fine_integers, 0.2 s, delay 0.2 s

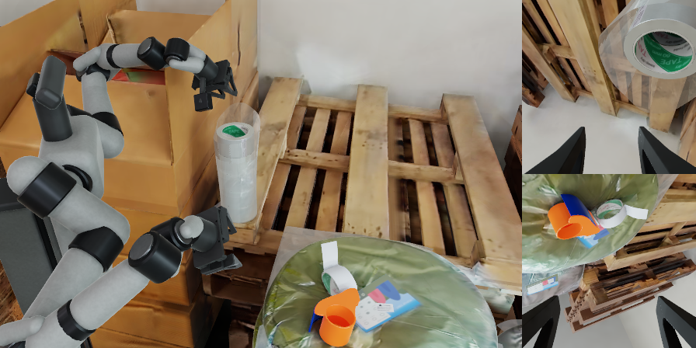R 296 -280 366, 63 28 -73, 7 91 42, 69. L 395 212 458, 57 23 -79, -74 55 -38, 36. Camera 160 -998 1053, 21 79 -57, 97 -26 0
29627,-28020,36648,2774,24299,4965,6897,39526,21174,45844,-12386,21546,-1226,3649

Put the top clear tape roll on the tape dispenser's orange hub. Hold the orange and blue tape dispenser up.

30229,-29176,31665,2515,25622,5726,6982,40756,22318,44968,-14120,21238,-635,3754
